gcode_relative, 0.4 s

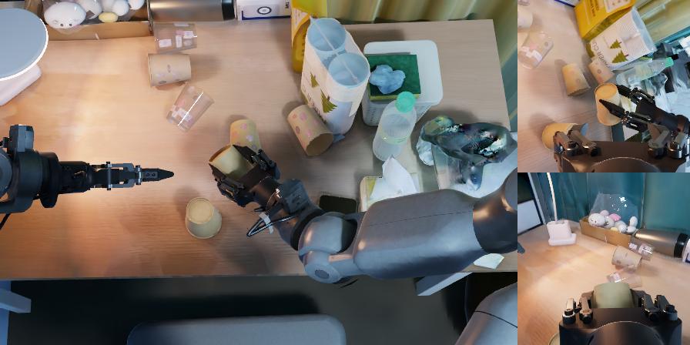R 505 -6 175, 65 54 -53, 62 -78 -3, 55. L 450 102 263, 17 -81 -57, -25 -59 77, 88. Camera 111 -51 1336, 30 -1 -95, -4 -100 0

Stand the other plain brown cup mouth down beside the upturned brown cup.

T1 G91 G1 X-15.5 Y7.8 Z14.9 A2.4 B-4.9 C3.7 S48.7
T2 G91 G1 X0.0 Y0.0 Z0.0 A0.0 B0.0 C0.0 S89.2
